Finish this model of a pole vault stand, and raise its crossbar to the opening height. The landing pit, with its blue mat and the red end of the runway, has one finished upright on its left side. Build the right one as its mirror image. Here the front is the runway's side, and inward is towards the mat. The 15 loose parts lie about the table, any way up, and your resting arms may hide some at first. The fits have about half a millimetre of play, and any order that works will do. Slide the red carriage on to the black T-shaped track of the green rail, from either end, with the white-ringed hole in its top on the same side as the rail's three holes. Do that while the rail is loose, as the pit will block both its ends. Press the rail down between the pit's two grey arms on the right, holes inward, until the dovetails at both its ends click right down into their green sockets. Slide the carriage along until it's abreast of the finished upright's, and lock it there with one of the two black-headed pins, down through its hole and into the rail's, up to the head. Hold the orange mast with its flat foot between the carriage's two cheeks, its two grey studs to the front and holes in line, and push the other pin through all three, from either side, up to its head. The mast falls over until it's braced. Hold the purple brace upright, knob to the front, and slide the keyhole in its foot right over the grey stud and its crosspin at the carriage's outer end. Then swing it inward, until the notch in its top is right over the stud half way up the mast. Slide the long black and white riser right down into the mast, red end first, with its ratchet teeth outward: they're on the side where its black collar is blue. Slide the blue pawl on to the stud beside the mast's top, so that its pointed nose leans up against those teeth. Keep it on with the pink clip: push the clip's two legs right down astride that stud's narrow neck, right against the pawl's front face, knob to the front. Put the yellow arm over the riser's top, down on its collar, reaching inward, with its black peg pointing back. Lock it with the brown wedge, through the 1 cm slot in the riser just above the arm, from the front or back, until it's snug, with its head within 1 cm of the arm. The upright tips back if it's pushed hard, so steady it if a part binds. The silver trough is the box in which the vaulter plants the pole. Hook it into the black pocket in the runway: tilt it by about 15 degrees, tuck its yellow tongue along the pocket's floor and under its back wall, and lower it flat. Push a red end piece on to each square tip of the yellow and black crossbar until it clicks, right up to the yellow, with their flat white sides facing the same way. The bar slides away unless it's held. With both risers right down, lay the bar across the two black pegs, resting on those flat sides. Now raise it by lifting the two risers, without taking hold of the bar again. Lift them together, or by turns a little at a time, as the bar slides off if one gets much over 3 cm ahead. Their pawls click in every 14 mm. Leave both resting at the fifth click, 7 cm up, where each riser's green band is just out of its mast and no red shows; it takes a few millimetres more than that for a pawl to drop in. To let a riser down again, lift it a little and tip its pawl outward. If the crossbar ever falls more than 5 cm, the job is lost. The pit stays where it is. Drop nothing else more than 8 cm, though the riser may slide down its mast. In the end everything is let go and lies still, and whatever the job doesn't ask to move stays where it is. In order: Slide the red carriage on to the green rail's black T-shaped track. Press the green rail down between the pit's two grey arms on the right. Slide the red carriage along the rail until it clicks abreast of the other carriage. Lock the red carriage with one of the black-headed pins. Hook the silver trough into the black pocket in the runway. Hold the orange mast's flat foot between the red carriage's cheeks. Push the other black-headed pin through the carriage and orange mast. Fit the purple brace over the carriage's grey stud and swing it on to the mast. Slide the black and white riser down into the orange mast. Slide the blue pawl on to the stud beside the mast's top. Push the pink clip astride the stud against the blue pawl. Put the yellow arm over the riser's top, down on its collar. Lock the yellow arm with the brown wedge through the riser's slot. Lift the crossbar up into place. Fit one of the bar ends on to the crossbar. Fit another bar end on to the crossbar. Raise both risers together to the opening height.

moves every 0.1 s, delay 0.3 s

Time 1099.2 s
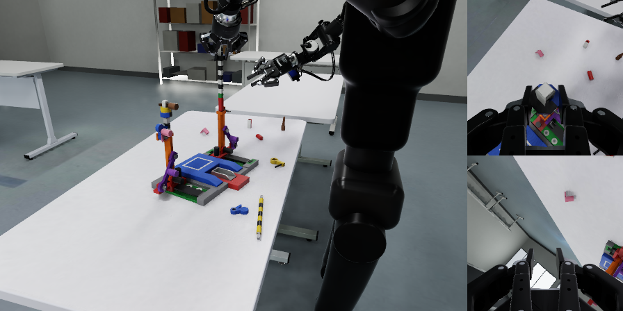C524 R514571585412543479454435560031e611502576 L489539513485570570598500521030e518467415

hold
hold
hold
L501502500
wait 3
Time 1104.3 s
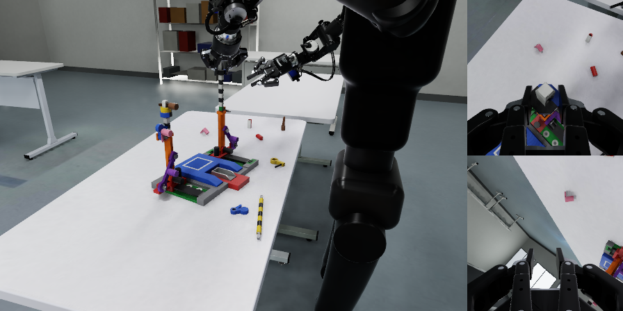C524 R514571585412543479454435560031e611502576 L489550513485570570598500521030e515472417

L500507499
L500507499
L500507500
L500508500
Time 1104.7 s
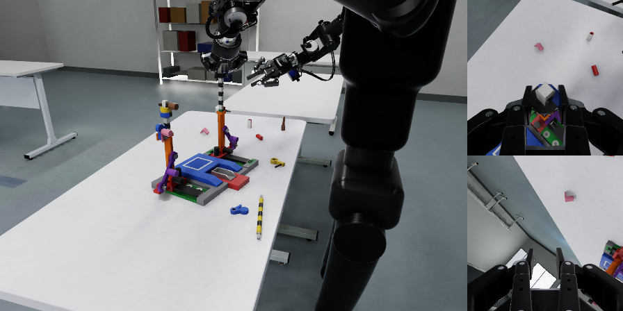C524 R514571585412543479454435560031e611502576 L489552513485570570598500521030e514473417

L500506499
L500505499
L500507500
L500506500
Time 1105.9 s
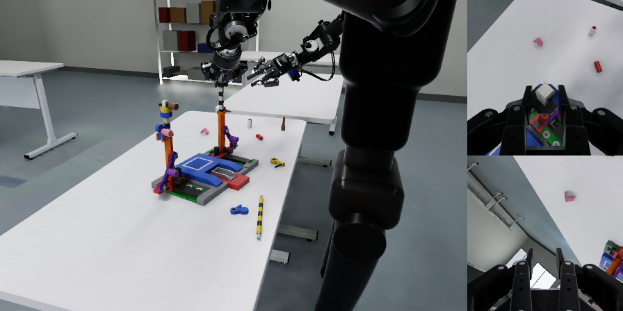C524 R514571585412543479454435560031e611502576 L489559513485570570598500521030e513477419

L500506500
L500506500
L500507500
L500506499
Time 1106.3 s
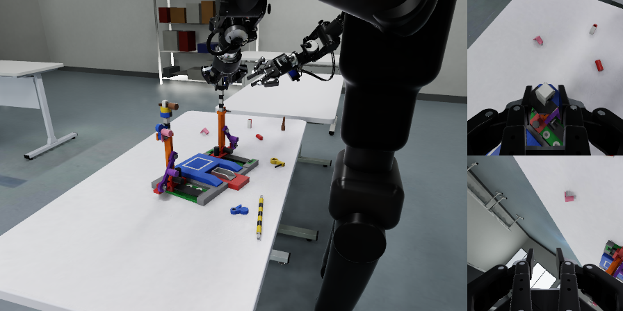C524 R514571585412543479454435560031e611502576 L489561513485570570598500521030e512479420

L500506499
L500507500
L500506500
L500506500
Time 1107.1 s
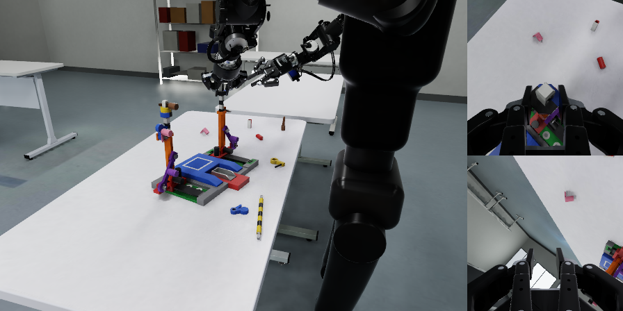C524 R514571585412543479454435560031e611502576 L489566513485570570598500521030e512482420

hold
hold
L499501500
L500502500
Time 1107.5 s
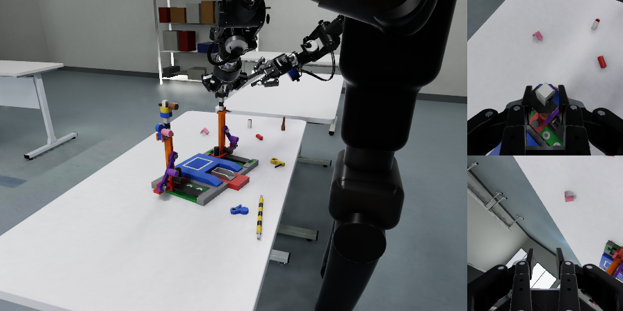C524 R514571585412543479454435560031e611502576 L489567513485570570598500521030e511483420

hold
hold
hold
hold
L500501500
L500502500
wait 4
L500500500
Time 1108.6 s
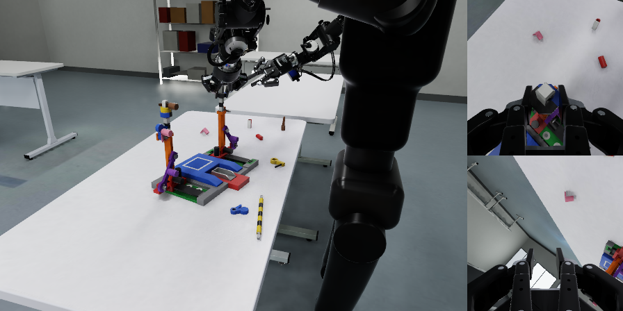C524 R514571585412543479454435560031e611502576 L489567514485570570598500521030e511484420

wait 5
L500500500501500500520
L500500500501500500520
L500500500500500500517
L499498500
L499498501
hold
hold
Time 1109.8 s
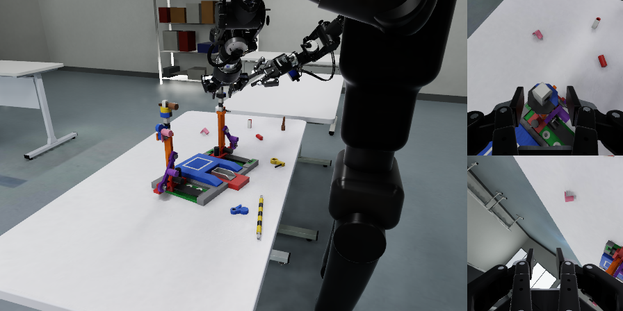C524 R514571585412543479454435560031e611502576 L489567513485570570598500521049e511483419

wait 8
L502491491
L504482482
L503481473499497499496
L504485467498494497500
L504489468498494496500
L504493467497493495491
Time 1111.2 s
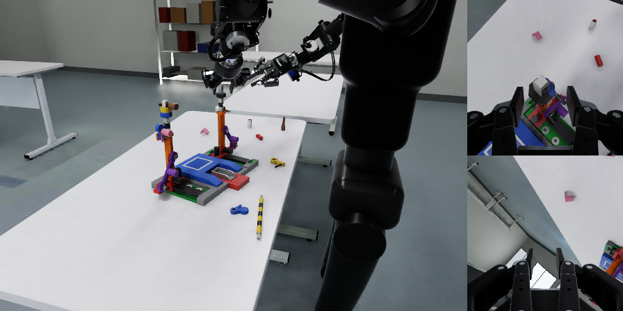C524 R514571585412543479454435560031e611502576 L491562507485570570598499522049e512479414

L504496464495491494492
L504497463495490494495
L502498478498494497500
L502500477497494496492
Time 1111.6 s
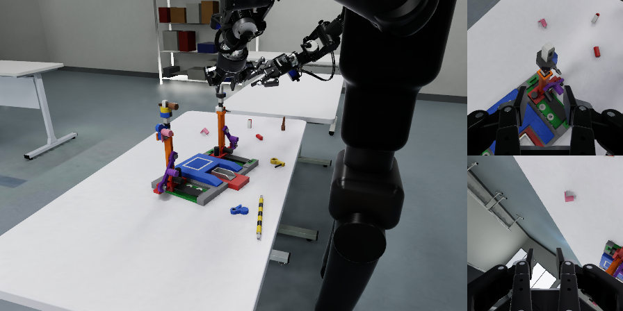C524 R514571585412543479454435560031e611502576 L493559494483575564594493533039e514473404

L504502468496491494493
L503501468496491494500
L504503468495490493500
L504504465495488493500
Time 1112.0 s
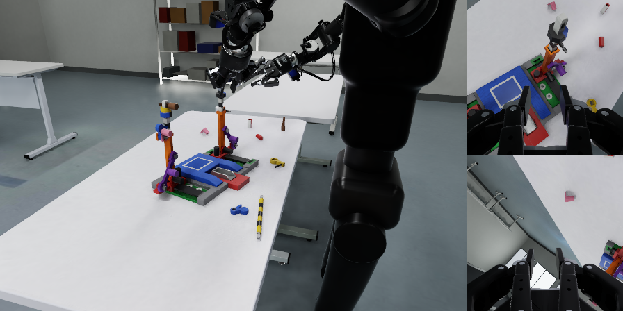C524 R514571585412543479454435560031e611502576 L495558482482579559589488543032e516470396

L504503472496491494500
L503505472495491494500
L503507466494488492500
L503506475496491494500e505503484
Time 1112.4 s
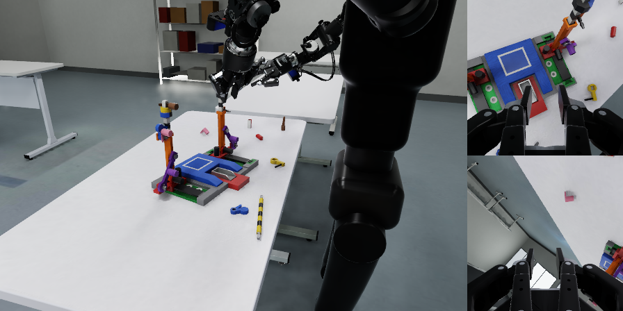C524 R514571585412543479454435560031e611502576 L496559470482584552580482557032e519468388

L502507476496491494500e503504486
L505511469494487491500
L503508478496491494500
L502509480496492494500
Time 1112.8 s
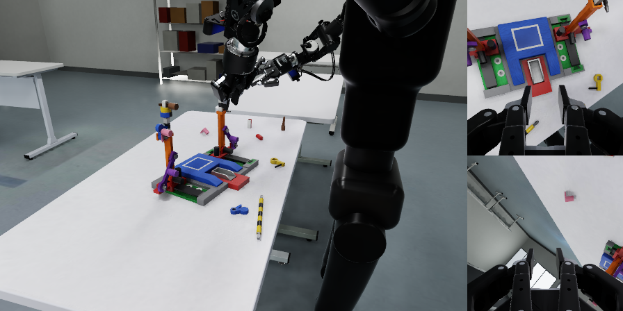C524 R514571585412543479454435560031e611502576 L498562459484589543569479569032e521468383

L503514473494488491500
L501518469493486490500
L501520471494485490500
L500523474493485490500
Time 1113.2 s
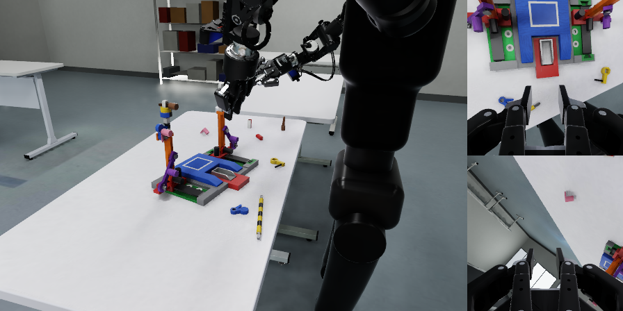C524 R514571585412543479454435560031e611502576 L499566449488593534554477581032e522469380

L500524476493486490500
L500526478493486490500
L501528479493486490500e489504519
L500530482493486490500e487507524
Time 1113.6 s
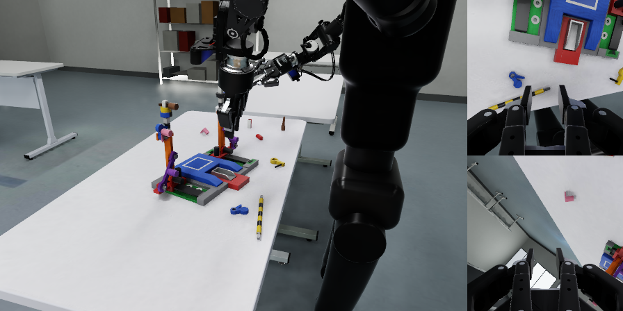C524 R514571585412543479454435560031e611502576 L499575439496597525532478592032e520471382

L498530485492486490500
L498533487493486489500
L499535488493487489500
L500522492495493494500
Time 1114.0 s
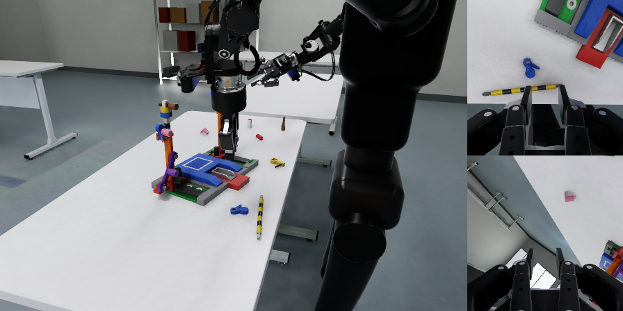C524 R514571585412543479454435560031e611502576 L498586432506599516507484598032e516475388

L500519495496494495500e493511520
L499522496496492494500e492514523
L499522495495493494500
L501515497497495496500
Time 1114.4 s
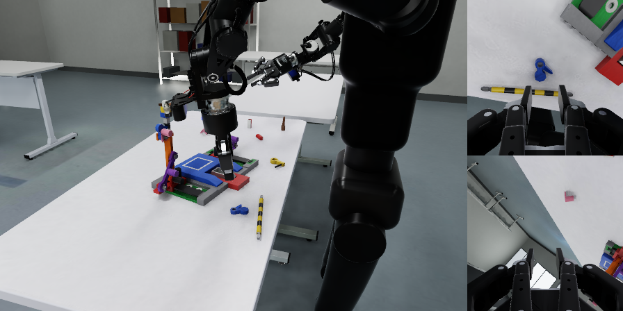C524 R514571585412543479454435560031e611502576 L498597429515598511491490599032e511482396

L500513498497497497500
L500512499498497497500e497510515
L500511500498498497500e498508516
L500509499498498498500
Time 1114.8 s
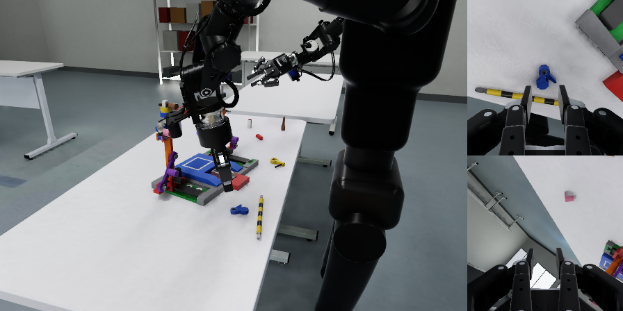C524 R514571585412543479454435560031e611502576 L497603428520598508482495598032e508487402

L501508499498498498500
L501508498498498498500
L501508499499499498500
L501506499499499498500e500505513
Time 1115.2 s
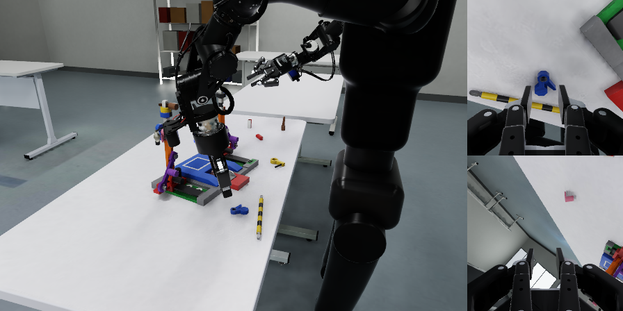C524 R514571585412543479454435560031e611502576 L496607429522597508477498597032e507491406

L501503499e500501512
hold
hold
hold
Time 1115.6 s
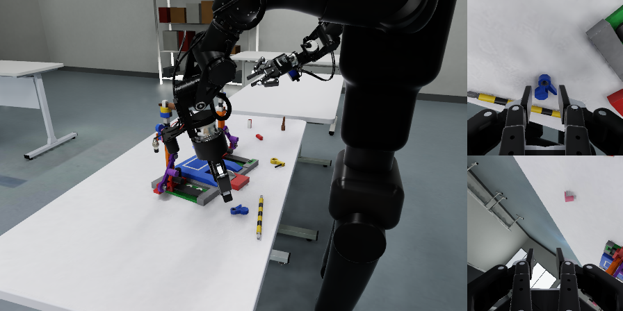C524 R514571585412543479454435560031e611502576 L496610428524597507475499597032e507493409

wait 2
L501503501
L502506501
L503507500
L502507500
L501507501
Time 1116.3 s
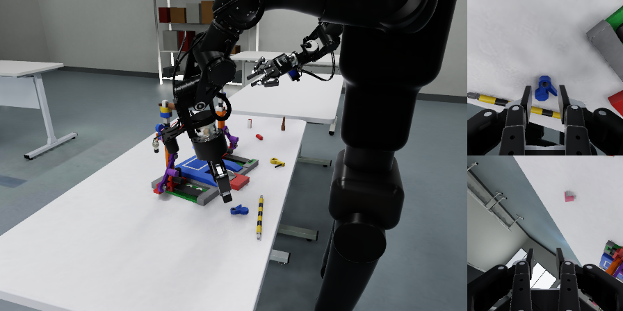C524 R514571585412543479454435560031e611502576 L496610429524597507476499597032e507494410

L502506501e500504508
L502507500e500504508
L502507499
L502506500
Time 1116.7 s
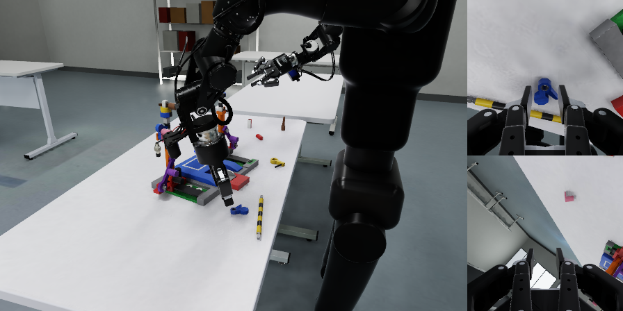C524 R514571585412543479454435560031e611502576 L497613429524597507475499597032e507496411

L502507500
L502508500
L502505500
L502505500
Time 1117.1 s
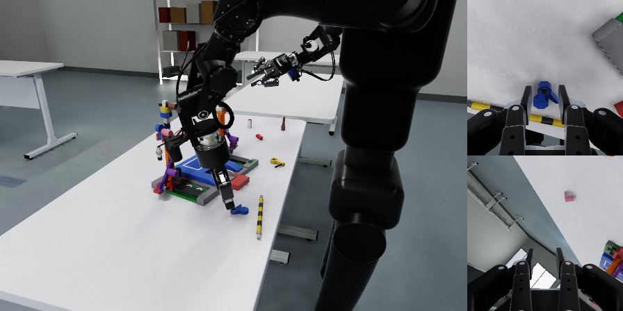C524 R514571585412543479454435560031e611502576 L498615429524597507476499597032e507498413

L501506500
L502505500
L501505500
L502506500
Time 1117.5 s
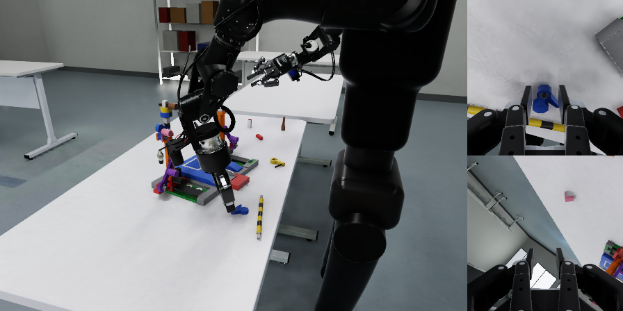C524 R514571585412543479454435560031e611502576 L498618429524597507476499597032e507499413

L502505500
L501502500
hold
hold
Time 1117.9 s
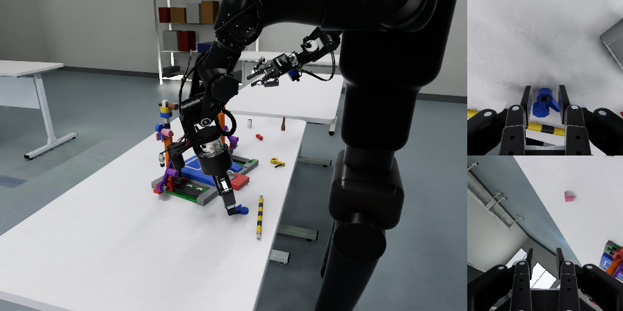C524 R514571585412543479454435560031e611502576 L499619429524597507476499597032e507501413

hold
L499501500500500500468
L500500500500500500468
L501500500500500499482
L501500500500500499483
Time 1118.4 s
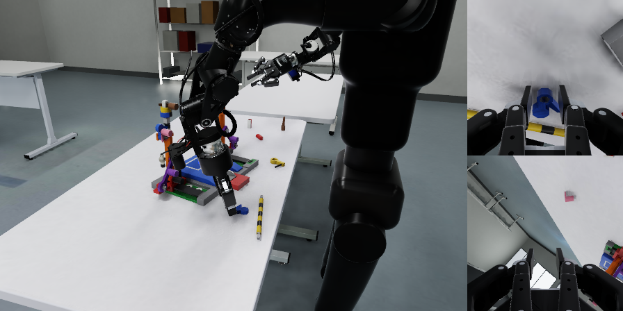C524 R514571585412543479454435560031e611502576 L499620429524597507476499597018e507501413

L500500500500500500483
hold
hold
hold
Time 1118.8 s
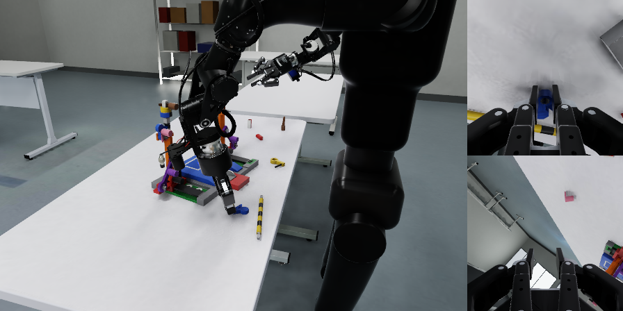C524 R514571585412543479454435560031e611502576 L499620429525597507476499597017e507501413

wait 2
R495494491500499502500 L499487500
R491488481499497505500 L499474500
R488482475498496507500 L497469506502498500490
R488482474499496507500 L497469514504495500490
R489484477499496507500 L497472516505495500490
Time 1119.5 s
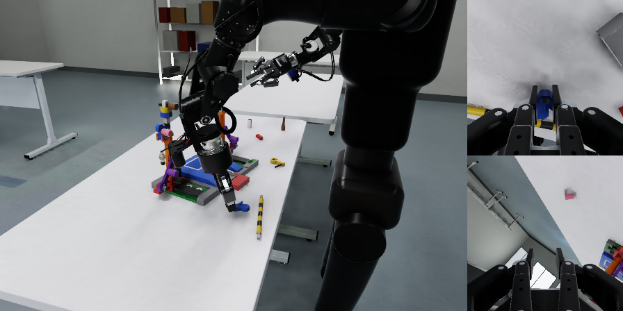C524 R512569581411540477454434559031e611502576 L499615430525597507476499597017e507497413

R489484477498496507507 L496474518505494501490
R488483473498495507507 L496474522506493500490
R488482471498495507500 L495473524507493500490
R492488482499497505500 L497483514504496500490
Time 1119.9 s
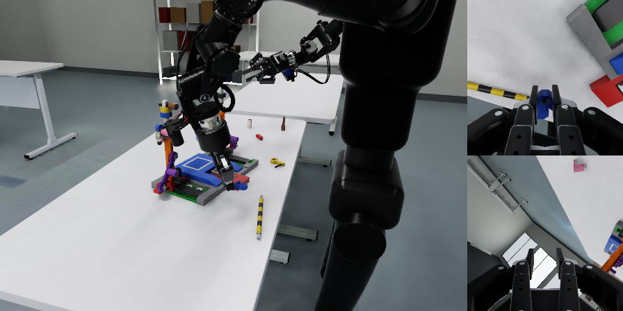C524 R508562572409530471458430558034e610502576 L498603437524596516469492595017e508488411

R492489482499497505500 L497484514504496500490e504488505
R489485477498496506500 L497479521506493500490e505485505
R487483471498495507500 L495475526506493501490
R491488481499496505500 L497485515504496500490
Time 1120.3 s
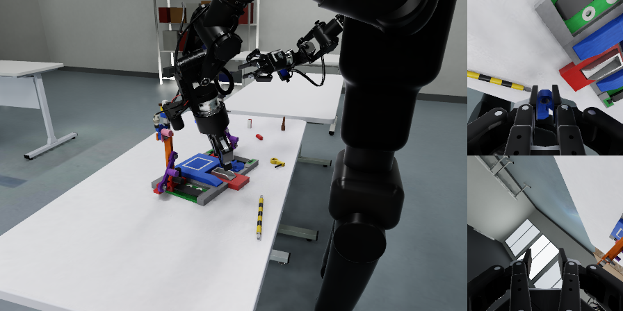C524 R504557563409522466461428557037e609503576 L496594445522594525461485591017e510482410

R492489481499496504500 L497485515504495500490
R489485477499496506500 L496480521506493500490
R487482471498495508500e494510499 L495476526507493501490
R492489481498497505500e497509500 L497485515504495500490
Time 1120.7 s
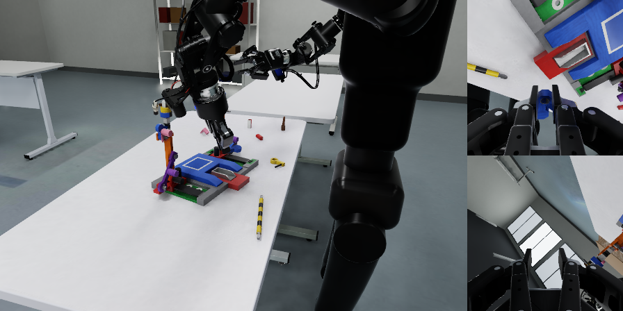C524 R500552555409515461463426557037e607504576 L494587454519592534453478585017e512477411

R495494484498498503500 L497485516504495500490
R492489480499497505500 L496481522506493500490e505490504
R489485474498495506500 L495477527508492500490e506489505
R493490483499497504500 L498486516504496500490
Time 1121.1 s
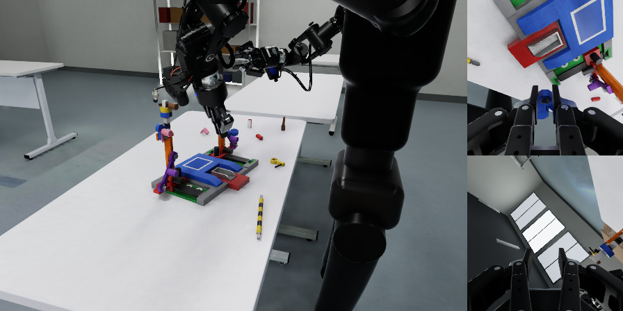C524 R497546546410507456467425557037e604507576 L492579463515589543446471579017e513473410

R495491487499498504500 L497487516504495501490
R494491486499498504500 L496482524506493500490
R493490483499497504500 L496478529508492500490
R495493489500498502500 L497487517505495500490
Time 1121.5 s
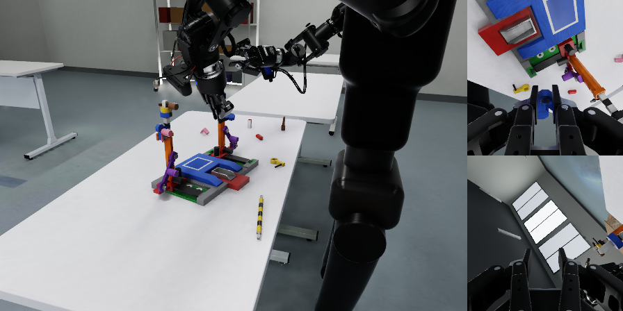C524 R494542539412500453470423557037e601508575 L490571472510585552439464570017e515470411

R498497496 L498488517505495500490
R499498499 L496484524507492500490
L496480529508492500490
L498488518504496500490
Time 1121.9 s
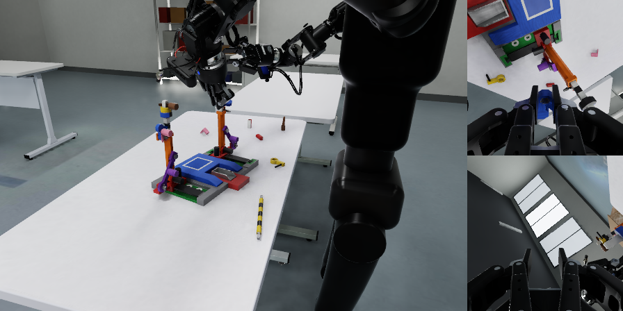C524 R492540535413497450470423556037e599509575 L489564481504579561432457560017e516468412

L498489519505495500490
L495485526507492500490
L496482530508492500490
L498490518504495500490
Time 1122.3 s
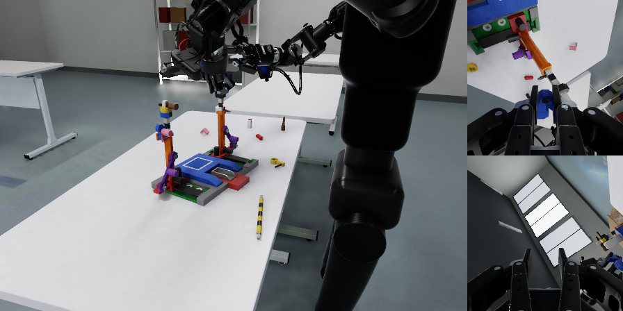C524 R492540535413497450470423556037e599509575 L486558491497573568427452549017e517467413

L498491518504495500490
L495486526507492500490
L496483531509492501490
L495486530508492501490e498506507
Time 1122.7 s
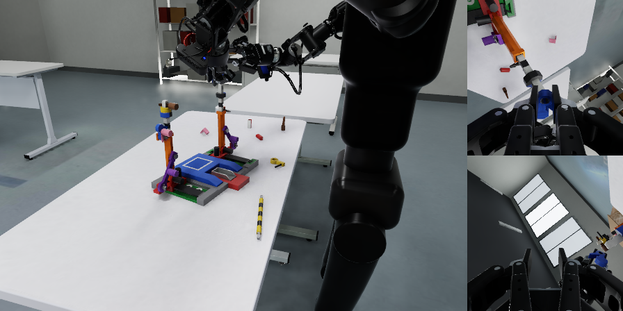C524 R492539535413497450470423556037e599509575 L484552501490567574423448537017e517467415

L496489527507492500490e497508507
L497491522506494499490
L498494518504495499490
L498497510502497500490
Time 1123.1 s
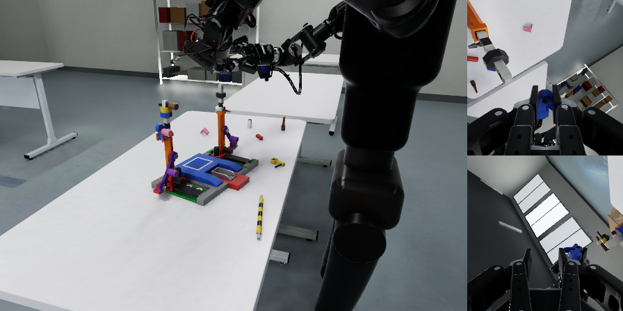C524 R492539535413497450470423556037e599509575 L482545514480557580420443520017e517469419

L500498508502498500490
L498497509503497500490
L499498509502497500490
L498499507502498500490
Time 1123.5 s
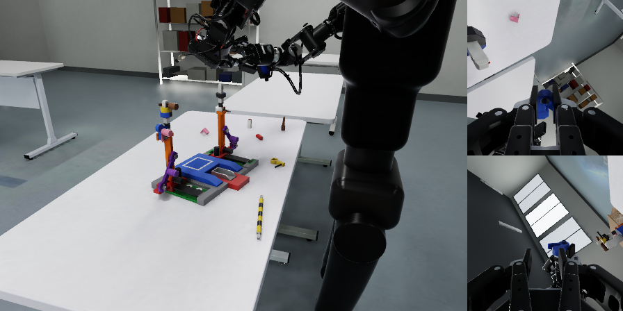C524 R492539535413497450470423556037e599509575 L481542519475553581419443513017e517470421

L499499507502498500490
L499499507502498500490
L499499507501498500490
Re502505500 L499499505e496506499
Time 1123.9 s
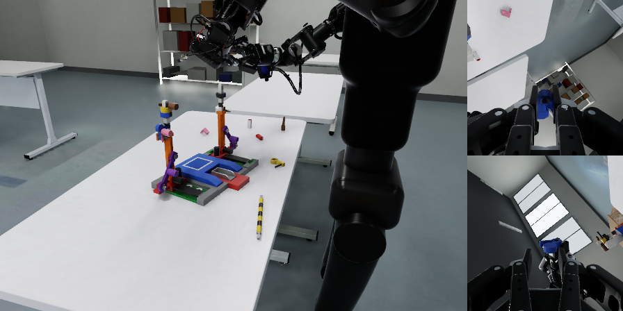C524 R492539535413497450470423556037e599509575 L480541523472550582419442508017e517471423

Re502505500 L500500502e496505497
R502504500
R501502500 L498501499
L498501499
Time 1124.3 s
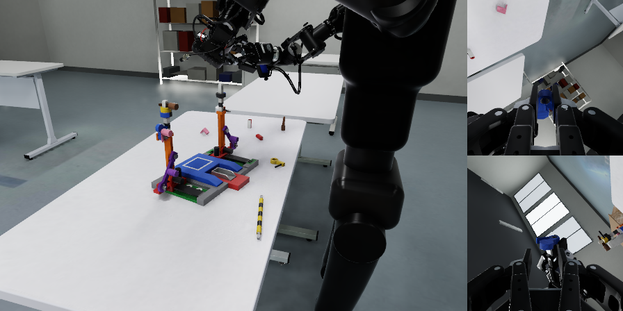C524 R491539535413496450471423556037e600510575 L481541525471549582419442506017e517472424

hold
hold
hold
R497500499
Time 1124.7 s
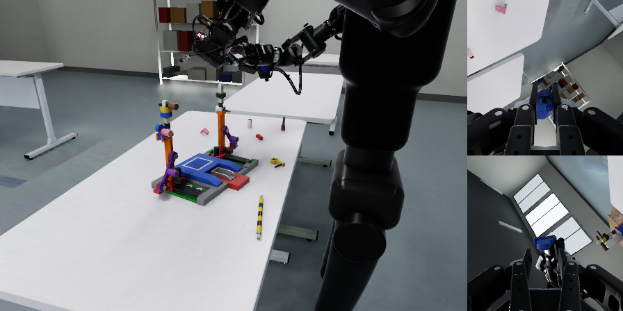C524 R492539534413497450470423556037e600510575 L480541525471549582419442506017e516473423

R495500498499500501500
R495499497
R495500496
R494500496
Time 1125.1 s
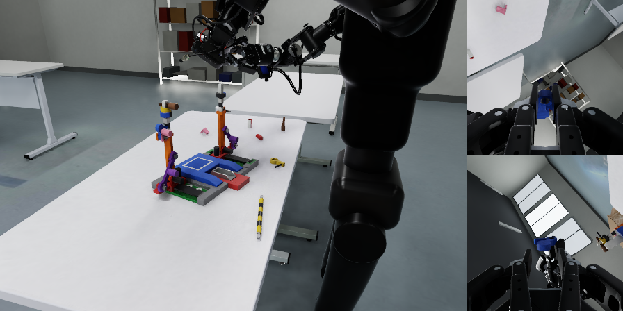C524 R491540534413496450471423556037e599511575 L480541525471549582419442506017e516473423

R495498497
R495498497
R494498496
R495498496
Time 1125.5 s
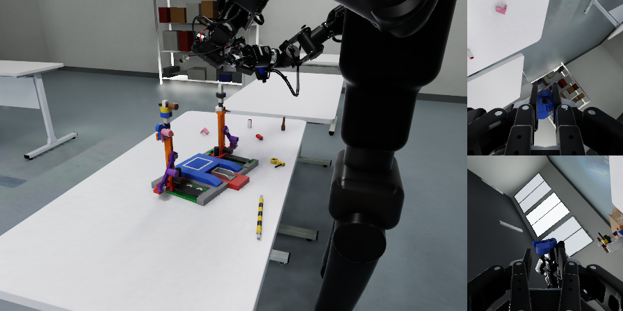C524 R489540533413496450471423557037e598512574 L480541525471549582419442506017e516473423

R495498496
R494499497
R495498497
R495498497
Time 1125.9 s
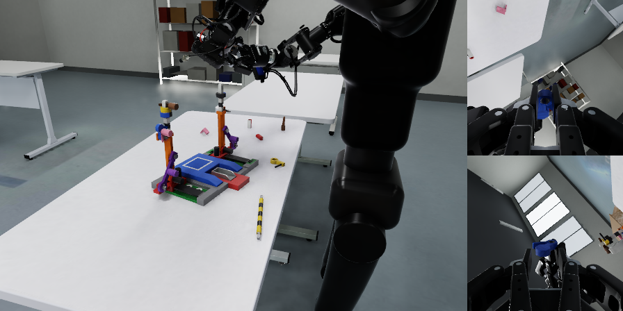C524 R487540532413496450471423557037e596512574 L480541525471549582419442506017e516473423

R494498496
R496498497
R495498497
R494498497
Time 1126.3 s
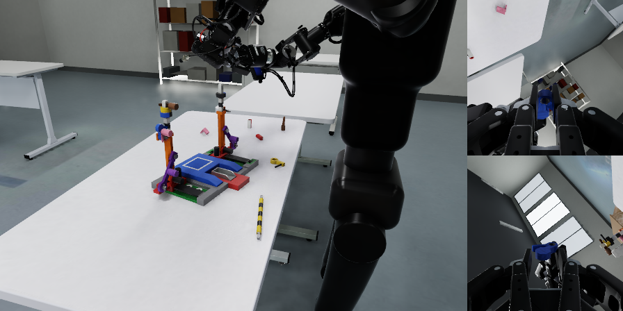C524 R485540531413496450471423557037e594513573 L480541525471549582419442506017e516473423

R496498496
R498498498
R499498499
R499498500
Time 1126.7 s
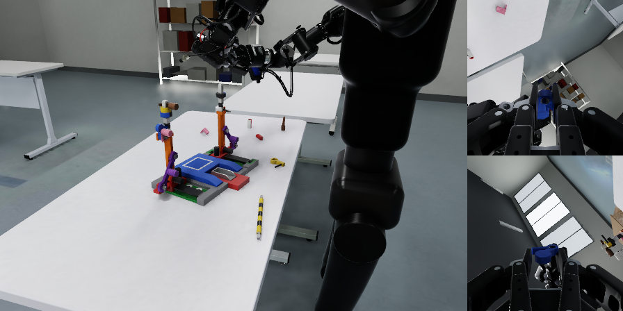C524 R484540530413496450471423557037e593513573 L480541525471549582419442506017e516473423

hold
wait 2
R500499499499500500462
R500500500499500500462
R500500499500500500476
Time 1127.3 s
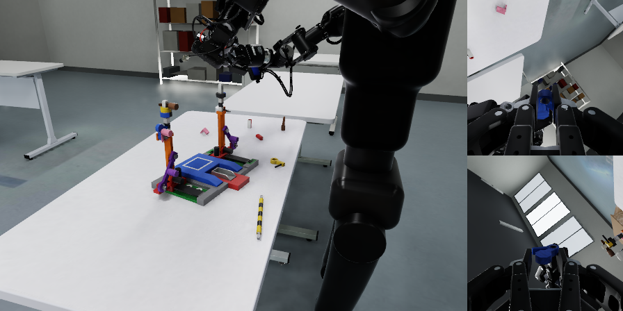C524 R483539530413496450471423557037e593513573 L480541525471549582419442506017e516473423

R501501499500500500480
R501501499500500500480
R501500499500500500480
hold
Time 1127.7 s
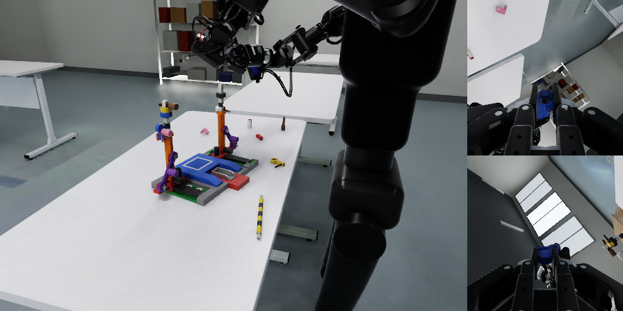C524 R483539530413495451471423557020e593513573 L480541525471549582419442506017e516473423

hold
hold
hold
L500499500501500500521
